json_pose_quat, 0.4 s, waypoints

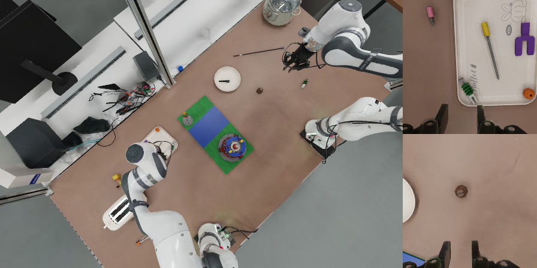R 439 -460 348, -1 15 -99, -91 -41 -5, 25. L 594 365 235, 2 -3 -100, 100 7 2, 32. Camera 409 205 1181, 10 -9 -99, -68 -74 0
{"right": {"position": [0.439, -0.460, 0.348], "rotation": [0.060, -0.837, 0.542, 0.044], "gripper": 0.025}, "left": {"position": [0.594, 0.365, 0.235], "rotation": [0.018, 0.683, 0.730, -0.002], "gripper": 0.032}}

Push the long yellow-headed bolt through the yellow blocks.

{"left": {"position": [0.724, 0.438, 0.131], "rotation": [-0.016, 0.669, 0.743, 0.016]}}
